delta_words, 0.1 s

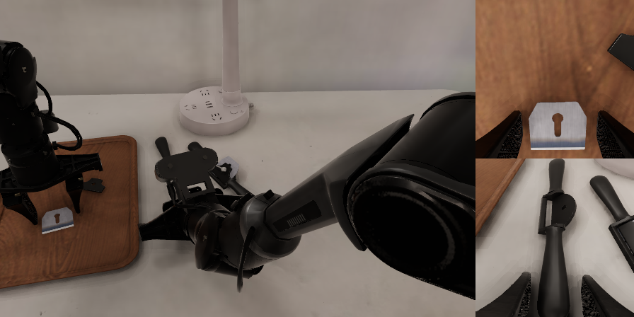R -76 458 436, -31 54 78, 93 0 36, 37. L -275 445 418, -1 100 5, 93 -1 37, 54. Camera 468, 0 64 77, 100 0 0

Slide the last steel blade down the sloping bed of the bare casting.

R left 2 up 2 away 1 tipaway 1 ccw 1 tipleft 1 close 5 L down 7 near 3 tipnear 1 close 5
